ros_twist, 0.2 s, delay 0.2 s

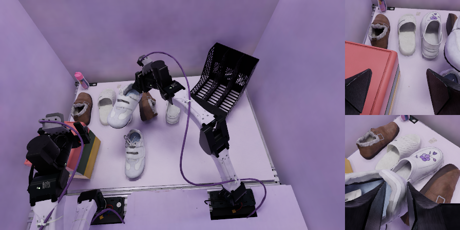R 499 119 265, 51 82 -24, 77 -57 -28, 30. L 244 334 312, 96 13 -24, 13 -99 -1, 82. Camera -100 -49 924, 53 0 -85, -5 -100 -3

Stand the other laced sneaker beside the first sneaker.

right_twist: {linear: {x: -0.155, y: 0.158, z: -0.090}, angular: {x: -0.05, y: 0.07, z: 0.28}}
right_gripper: {position: 0.000}
left_twist: {linear: {x: 0.000, y: 0.000, z: 0.000}, angular: {x: 0.00, y: 0.00, z: 0.00}}
left_gripper: {position: 0.082}
